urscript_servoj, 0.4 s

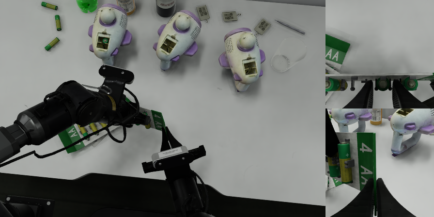R joints 80 107 -28 63 -61 -18, 233 -23 128, 87 36 -33, 39 -92 0, 1. L joints -38 92 -58 -11 39 -20, 267 63 142, 17 -32 -93, -22 -93 28, 20. Camera 101 -30 863, 25 3 -97, 12 -99 0
servoj([1.3925, 1.8633, -0.4918, 1.1040, -1.0589, -0.3213]) # right
rq_move(252) # right
servoj([-0.6695, 1.6115, -1.0113, -0.1847, 0.6877, -0.3509]) # left
rq_move(205) # left

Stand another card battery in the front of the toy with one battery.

rq_move(255) # right
servoj([-0.6731, 1.6158, -1.0030, -0.1857, 0.6711, -0.3509]) # left
rq_move(206) # left
